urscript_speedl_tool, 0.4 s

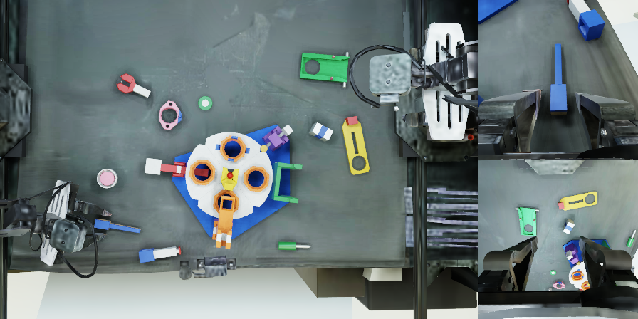R 292 610 116, -10 100 0, -1 0 -100, 57. L -236 838 -104, 68 72 -14, -21 1 -98, 37. Camera 852, 6 100 3, 100 -6 0

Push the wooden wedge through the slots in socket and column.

speedl(in_tool([0.000, 0.000, 0.000, 0.00, 0.00, 0.00]), a=5) # right
rq_move(22) # right
speedl(in_tool([0.001, 0.000, 0.001, 0.00, 0.00, 0.00]), a=5) # left
rq_move(105) # left
